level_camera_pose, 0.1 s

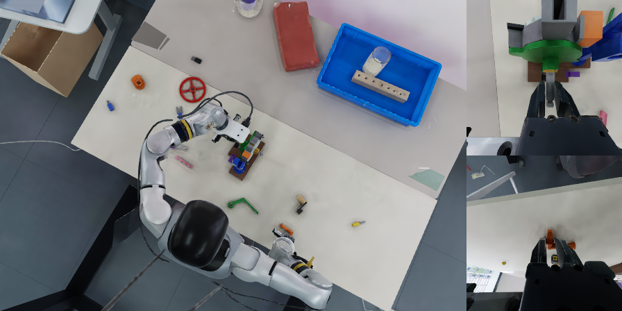R 179 1454 -11, 25 92 29, -81 4 59, 14. L 9 1389 300, 42 88 -24, -52 2 -85, 12. Camera 1468, 0 98 17, 100 0 0
R545864247525592529419504559014 L502847325542588476448502415012

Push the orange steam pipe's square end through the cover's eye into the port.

R544864246524593527419503559000 L502847325542588476448502415000
